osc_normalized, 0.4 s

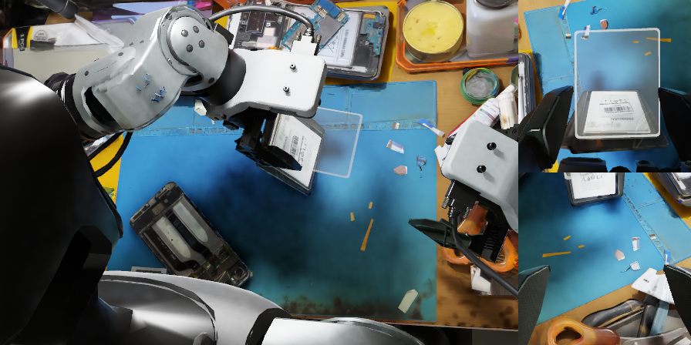R 194 -174 65, 25 78 -57, 94 -34 -5, 81. L 230 -44 93, -12 -47 -87, -99 17 4, 64. Camera 5 -201 729, 26 28 -92, 13 -96 -26

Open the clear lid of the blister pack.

[-0.008, -0.034, 0.013, 0.023, -0.013, -0.003, -1.00, -0.001, 0.000, 0.014, 0.010, -0.002, 0.005, -0.27]
